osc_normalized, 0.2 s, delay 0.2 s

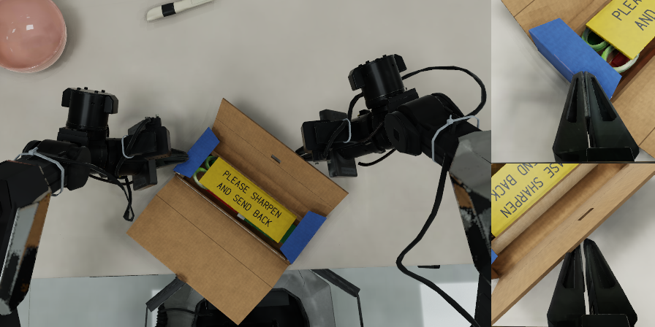R 365 -99 91, -5 71 -70, 100 6 0, 0. L 381 104 60, 5 -77 -63, -100 -7 0, 0. Camera 202 5 909, 19 -1 -98, -7 -100 0

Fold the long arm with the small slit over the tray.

[-0.113, 0.102, -0.051, 0.000, 0.000, 0.000, 1.00, -0.001, -0.002, 0.000, -0.003, 0.001, -0.001, 1.00]
